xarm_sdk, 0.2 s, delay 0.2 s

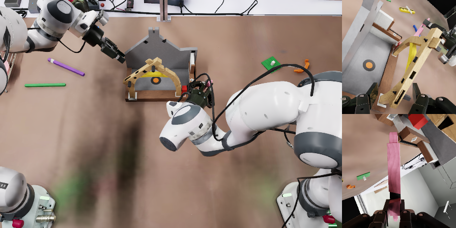R 427 -170 190, 84 -47 -26, 54 73 42, 18. L 535 178 224, -29 -73 -62, -81 -16 56, 59. Camera -188 0 1147, 45 -2 -89, -1 -100 1
right.set_servo_cartesian([427.5, -169.6, 190.5, 121.9, 60.3, 89.0])
right.set_gripper_position(177)
left.set_servo_cartesian([534.8, 178.4, 224.0, 138.0, -33.1, -53.0])
left.set_gripper_position(576)

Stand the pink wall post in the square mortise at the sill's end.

right.set_servo_cartesian([435.5, -133.4, 195.4, 110.2, 71.9, 91.0])
right.set_gripper_position(0)
left.set_servo_cartesian([532.9, 179.6, 225.1, 138.2, -33.0, -53.0])
left.set_gripper_position(578)
